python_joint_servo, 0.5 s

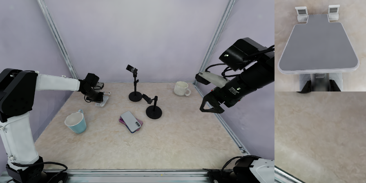R joints 31 70 88 -88 0 -3, 194 -284 282, 29 18 -94, 55 -84 1, 91. L joints -17 113 75 -25 -4 -6, 449 274 55, 45 -8 -89, -17 -98 0, 23. Camera -84 1 575, 77 0 -64, 0 -100 0
right.servo_j([0.543, 1.220, 1.535, -1.535, -0.001, -0.051])
right.gripper.move(0.091)
left.servo_j([-0.295, 1.964, 1.315, -0.436, -0.063, -0.113])
left.gripper.move(0.023)

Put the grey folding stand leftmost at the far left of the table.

right.servo_j([0.531, 1.226, 1.555, -1.548, -0.025, -0.091])
right.gripper.move(0.092)
left.servo_j([-0.088, 2.011, 1.458, -0.460, 0.046, 0.073])
left.gripper.move(0.000)
